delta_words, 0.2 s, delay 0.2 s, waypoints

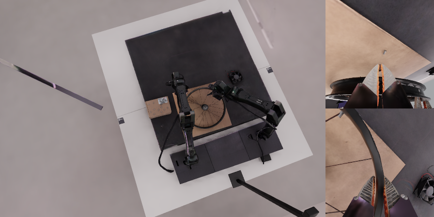R 385 1198 362, -14 92 38, 51 -26 82, 14. L 169 1248 356, 42 91 -2, 58 -26 77, 4. Camera 1303, 0 98 19, 100 0 0

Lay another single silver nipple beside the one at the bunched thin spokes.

R left 2 up 1 tipaway 0 close 4 L right 1 down 36 near 4 tipnear 3 close 4
